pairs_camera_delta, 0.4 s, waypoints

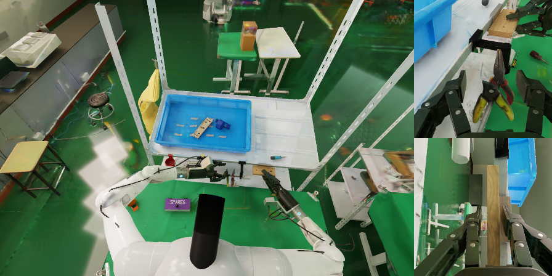R 319 198 1194, -50 -67 55, 0 -64 -77, 26. L 108 177 1172, 90 2 43, 26 77 -58, 65. Camera 1281, 3 -65 -76

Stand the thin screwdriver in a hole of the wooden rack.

R: position x=+4 y=+21 z=-19 rotation rx=+0.0 ry=+0.1 rz=+0.4 grip=+1 | L: position x=+0 y=+0 z=+0 grip=+1
